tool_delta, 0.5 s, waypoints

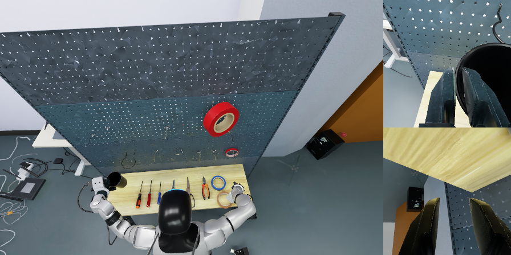R 291 1092 396, 32 81 48, -72 -12 68, 30. L -481 901 372, -20 42 89, 97 -1 23, 9. Camera 1198, -1 77 63, 100 1 0

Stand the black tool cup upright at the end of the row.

R500500500500500500500 L378464546528490485491
